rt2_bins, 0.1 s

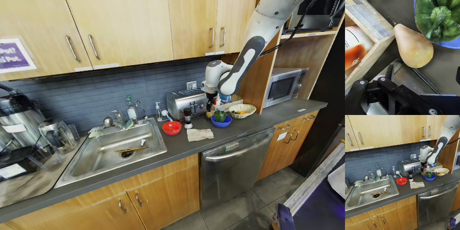R 643 -23 263, 31 -28 -91, -45 80 -40, 87. Camera 75 560 600, 82 -37 -43, -46 -88 -12

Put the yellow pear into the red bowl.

0 128 128 128 128 128 128 0
